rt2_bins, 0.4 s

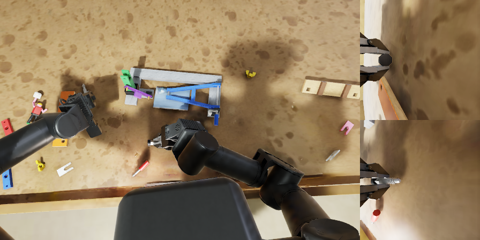R 330 64 23, 5 56 -83, -100 6 -1, 12. L 564 351 21, 65 20 -73, -28 96 1, 24. Camera 146 -2 848, 30 -4 -95, -11 -99 0

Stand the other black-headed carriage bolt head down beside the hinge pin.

0 128 129 144 127 119 135 255 128 128 128 128 128 128 232
